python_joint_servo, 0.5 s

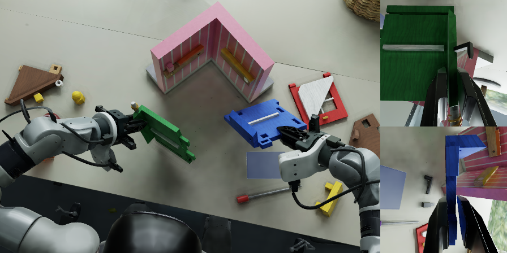R joints -57 -90 62 10 21 -44 42, 301 -172 156, 37 66 -65, 65 31 69, 10. L joints -56 90 -52 -25 59 -39 -14, 276 115 115, 46 -50 -74, 41 85 -32, 10. Camera 77 -32 936, 25 5 -97, 20 -98 0
right.servo_j([-0.989, -1.578, 1.084, 0.178, 0.369, -0.765, 0.741])
right.gripper.move(0.010)
left.servo_j([-0.985, 1.564, -0.907, -0.435, 1.038, -0.685, -0.244])
left.gripper.move(0.010)

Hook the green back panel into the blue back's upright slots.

right.gripper.move(0.000)
left.servo_j([-1.066, 1.538, -0.886, -0.524, 1.144, -0.685, -0.446])
left.gripper.move(0.000)
